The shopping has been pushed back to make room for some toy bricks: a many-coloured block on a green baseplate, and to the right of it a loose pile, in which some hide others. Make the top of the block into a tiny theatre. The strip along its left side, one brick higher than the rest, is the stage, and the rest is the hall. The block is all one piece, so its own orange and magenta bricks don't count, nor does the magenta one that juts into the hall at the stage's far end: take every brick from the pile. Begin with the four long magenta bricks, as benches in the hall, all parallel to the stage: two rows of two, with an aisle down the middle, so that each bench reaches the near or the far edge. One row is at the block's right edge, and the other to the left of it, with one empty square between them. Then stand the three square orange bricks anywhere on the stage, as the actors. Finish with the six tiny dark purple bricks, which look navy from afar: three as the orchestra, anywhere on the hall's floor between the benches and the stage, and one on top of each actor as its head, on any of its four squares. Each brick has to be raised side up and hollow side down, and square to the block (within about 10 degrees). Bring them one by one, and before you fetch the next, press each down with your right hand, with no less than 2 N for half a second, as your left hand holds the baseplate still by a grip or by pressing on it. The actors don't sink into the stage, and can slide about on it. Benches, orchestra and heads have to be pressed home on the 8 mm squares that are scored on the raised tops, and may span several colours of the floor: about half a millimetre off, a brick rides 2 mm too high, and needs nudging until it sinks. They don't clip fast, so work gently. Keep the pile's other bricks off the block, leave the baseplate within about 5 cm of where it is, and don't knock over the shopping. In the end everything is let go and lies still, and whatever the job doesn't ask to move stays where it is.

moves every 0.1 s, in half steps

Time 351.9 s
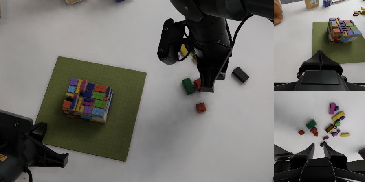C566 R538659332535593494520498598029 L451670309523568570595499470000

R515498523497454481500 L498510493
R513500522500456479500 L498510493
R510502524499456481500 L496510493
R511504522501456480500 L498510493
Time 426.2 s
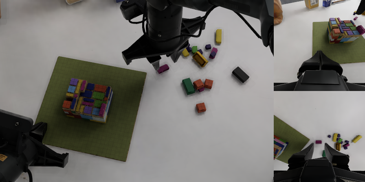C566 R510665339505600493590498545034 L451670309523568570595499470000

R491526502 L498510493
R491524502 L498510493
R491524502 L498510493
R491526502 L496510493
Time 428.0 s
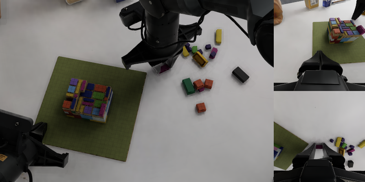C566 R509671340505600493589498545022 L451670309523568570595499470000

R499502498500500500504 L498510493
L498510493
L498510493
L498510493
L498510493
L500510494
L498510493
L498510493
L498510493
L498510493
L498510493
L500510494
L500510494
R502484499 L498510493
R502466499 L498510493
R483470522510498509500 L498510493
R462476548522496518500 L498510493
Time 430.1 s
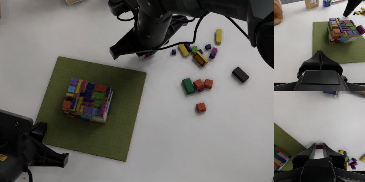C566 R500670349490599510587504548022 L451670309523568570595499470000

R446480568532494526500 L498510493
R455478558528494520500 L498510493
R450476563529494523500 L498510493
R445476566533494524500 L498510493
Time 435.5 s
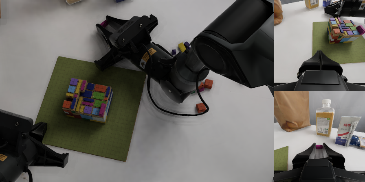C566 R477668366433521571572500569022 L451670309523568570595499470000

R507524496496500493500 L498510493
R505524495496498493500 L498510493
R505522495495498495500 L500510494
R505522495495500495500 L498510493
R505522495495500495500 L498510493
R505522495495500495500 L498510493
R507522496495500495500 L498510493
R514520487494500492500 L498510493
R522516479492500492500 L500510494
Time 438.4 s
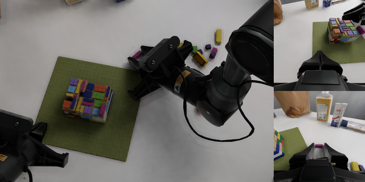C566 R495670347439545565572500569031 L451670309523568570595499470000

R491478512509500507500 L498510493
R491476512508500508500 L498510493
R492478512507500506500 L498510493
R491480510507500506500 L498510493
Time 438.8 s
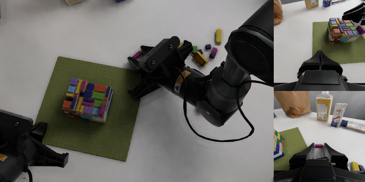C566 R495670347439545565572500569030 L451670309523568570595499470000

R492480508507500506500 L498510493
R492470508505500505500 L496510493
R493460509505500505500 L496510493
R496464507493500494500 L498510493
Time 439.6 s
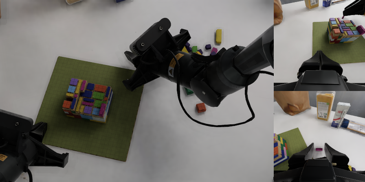C566 R494665348445561557572499570033 L451670309523568570595499470000

R504490501467502468500 L498510493
R506488502467502468500 L498510493
R506488500467502470500 L498510493
R506488500467502470500 L498510491
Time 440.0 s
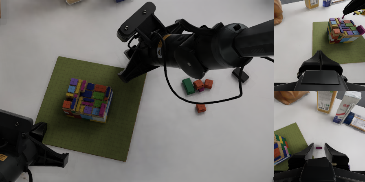C566 R494665348458579544571498571034 L451670309523568570595499470000

R506490500465504470500 L498510491
R508488500465504470500 L498510493
R509492498465504468500 L498510493
R509498496466502466500 L498510493
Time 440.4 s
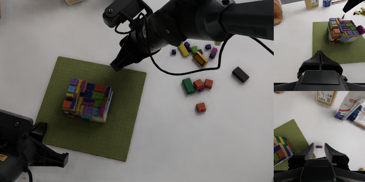C566 R494663348472592529571499570034 L451670309523568570595499470000

R510498494466502466500 L498510491
R510498492466502466500 L498510493
R510498492466502466500 L498510493
R509500490466502466500 L498510493
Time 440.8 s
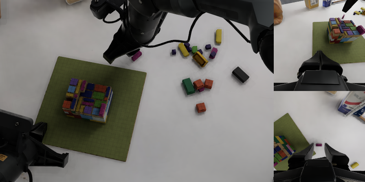C566 R494663348488598514571499570034 L451670309523568570595499470000

R509500490465502468500 L498510493
R509498490477502477500 L498510491
R509496490487502486500 L498510491
R504494493495502495500 L498510491
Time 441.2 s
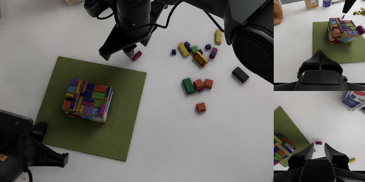C566 R495664347501600500571499570034 L451670309523568570595499470000

R503494497 L498510493
R502494499 L498510493
R502492499 L498510493
R502494499 L498510493
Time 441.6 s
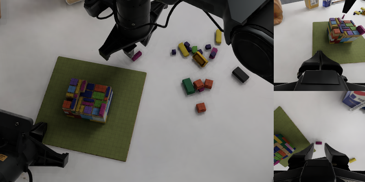C566 R495664347502600500571499570034 L451670309523568570595499470000

R500494500 L498510493
R500496500 L498510491
R499496502 L498510491
L500510494
L498510493
L498510493
R496510499 L498510493
R496518499499502502500 L498510493
R494524498 L498510493
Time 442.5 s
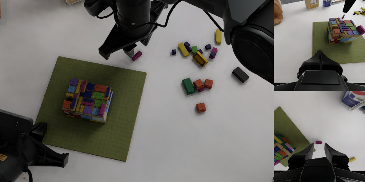C566 R495664347502600500572499570034 L451670309523568570595499470000

R497526497 L498510493
R497528495 L498510493
R497530495 L498510493
R497530495 L498510493
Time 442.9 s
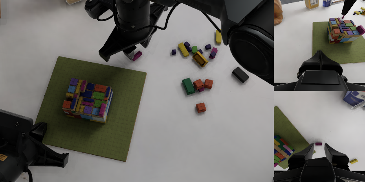C566 R495666348502600500572499569034 L451670309523568570595499470000

R497532495 L498510493
R497528495 L498510493
R499522496 L498510493
R499516496 L498510493
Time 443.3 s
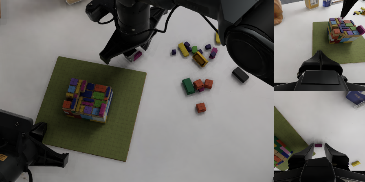C566 R495669347502600500572499569034 L451670309523568570595499470000

R497514495 L498510493
R497512495 L498510493
R499512496 L498510493
R499510496 L498510493
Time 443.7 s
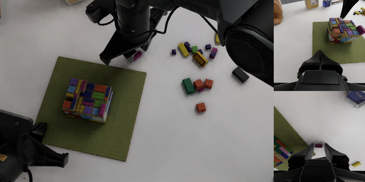C566 R495670347502600500572499569034 L451670309523568570595499470000

R499508498499500502478 L498510493
R499504498499500502478 L498510493
R498500499500500500488 L498510493
R498500499500500500490 L496510493
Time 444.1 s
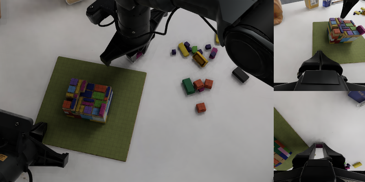C566 R495670347502600500572499569022 L451670309523568570595499470000

R498500499500500500490 L496510493
R498500499500500500490 L498510493
L498510493
L498510493
L498510493
L498510493
L498510493
L498510493
L498510493
L498510493
L498510493
L498510493
L498510493
L498510493
L498510493
R502490499 L498510493
R504478499 L498510491
R499458489499484502490 L498510491
R491440479501470504490 L498510493
R478426459503458505490 L498510493
R469424440502454507490 L498510491
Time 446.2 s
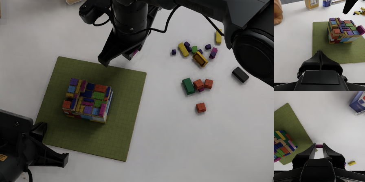C566 R492663344499600501561499579022 L451670309523568570595499470000

R465438424501454504490 L498510491
R467450423501456504490 L498510493
R478466436499466502490 L498510493
R482476445499470502490 L498510493
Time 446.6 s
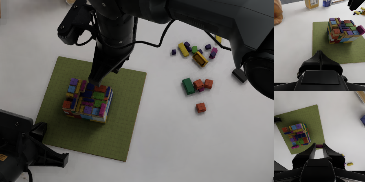C566 R486656333496600502542500591022 L451670309523568570595499470000

R486482453499472504490 L498510493
R486486459499474504490 L498510493
R490488468501478504490 L498510493
R492496475501482502490 L498510491
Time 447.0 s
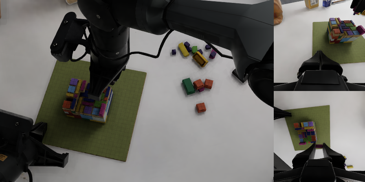C566 R484655327496600500530502595022 L451670309523568570595499470000

R495502482501486502490 L498510491
R495504486501488502490 L498510493
R495506488501488504490 L498510493
R496504491501490504490 L498510493
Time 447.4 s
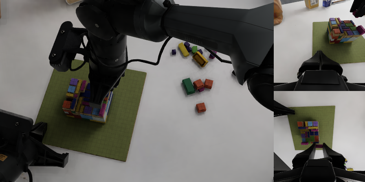C566 R483656325495600500525501597022 L451670309523568570595499470000

R496502493501494502490 L498510491
R498500493 L500510492
R498500493 L500510494
R500502494 L498510493
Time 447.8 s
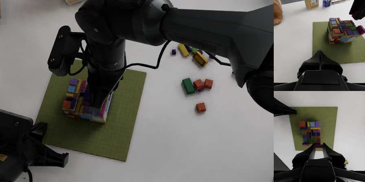C566 R482657323494600500522502597022 L451670309523568570595499470000

L496510493
L498510493
L498510493
L498510493
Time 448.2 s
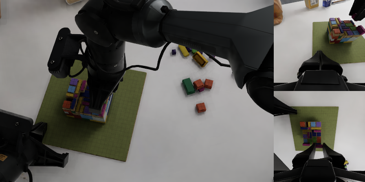C566 R482658323494600500522502598022 L451670309523568570595499470000

L498510493
L498510493
R499496502 L498510493
R499496502 L496510493
L496510493
L498510493
L498510493
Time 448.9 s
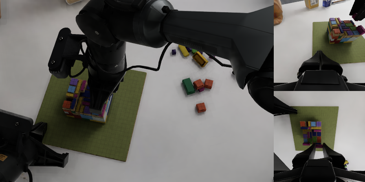C566 R483658323494600500522501598022 L451670309523568570595499470000

L498510493
L498510493
R498504499 L498510493
R497510497 L498510493
R497514497 L498510493
R499518496498500501490 L498510493
R501516496 L498510493
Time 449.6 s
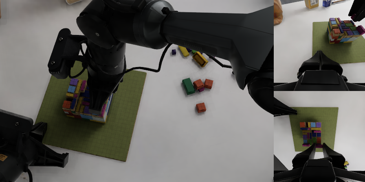C566 R482658323493600501522501598022 L451670309523568570595499470000

R501514496 L498510493
R501510496 L498510493
R501508496 L498510493
R501510496 L498510493
R501508496 L498510493
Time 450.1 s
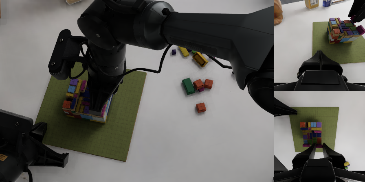C566 R482659323492600500522501597022 L451670309523568570595499470000

R501508496 L498510491
R501506498 L498510493
R501504498 L498510491
R501504498 L498510491
L498510493
L498510493
L498510493
L498510493
L498510491
L498510493
L498510493
R500502500 L498510491
R498502499 L498510491
R497500497 L498510491
R497502495 L498510493
R497502495 L498510493
R498502493 L498510493
R496502493 L498510493
R493502494 L498510493
R495502495 L498510493
R495502495 L498510491
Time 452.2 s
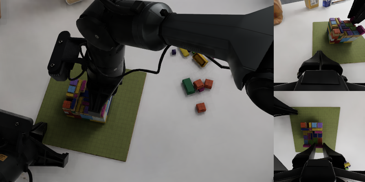C566 R482659322493600500522502598022 L451670309523568570595499470000

R497502495 L498510491
R497500497 L498510491
R497500497 L498510493
R497500497 L498510493
L498510493
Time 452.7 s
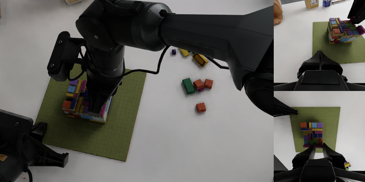C566 R481659322493600500522502597022 L451670309523568570595499470000

L498510493
L498510493
L498510491
L498510491
L498510493
L498510493
R499500502 L498510493
R501498504 L498510493
R501498504 L498510493
R501498504 L498510493
R501498504 L498510493
R501498504 L498510491
R501498504500500500514 L498510491
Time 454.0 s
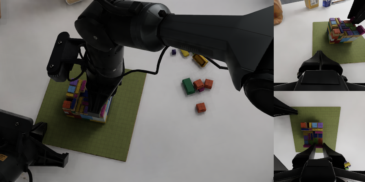C566 R481660322493600499522502598024 L451670309523568570595499470000

R501498504500500500510 L498510493
R501498504500500500506 L498510493
R502492507 L498510493
R502492507 L498510491
R503492505 L498510491
R501486504 L498510493
R501482502 L498510493
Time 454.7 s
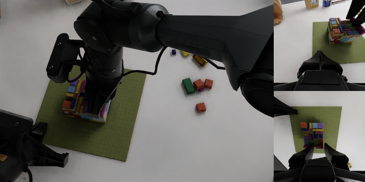C566 R481660322493600499522503598032 L451670309523568570595499470000

R501476502 L498510491
R502474501 L498510491
R502478501 L498510493
R502484501 L498510493
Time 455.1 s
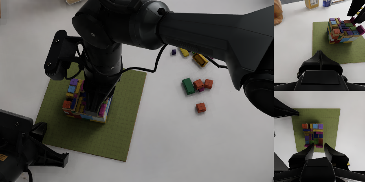C566 R481658322493600499522503598032 L451670309523568570595499470000

R502488501 L498510493
R501490502 L498510493
R501492502 L498510491
R501496502 L498510491
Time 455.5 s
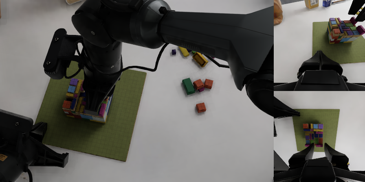C566 R481657322493600499522502598032 L451670309523568570595499470000

L498510491
L498510493
L498510493
L498510493
L498510493
L498510491
L498510493
R504500501500500500467 L498510493
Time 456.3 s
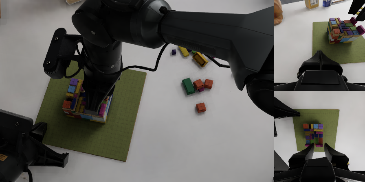C566 R481657322492600499521502598025 L451670309523568570595499470000

R508500502500500500467 L498510493
R512500501500500500482 L498510493
R514502502 L498510493
R512502501 L498510491
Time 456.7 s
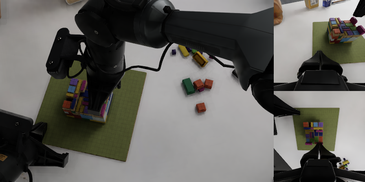C566 R482656321493600499522503598000 L451670309523568570595499470000

R508502502 L498510493
R504508501 L498510493
R504514501 L498510493
R502518501 L498510491
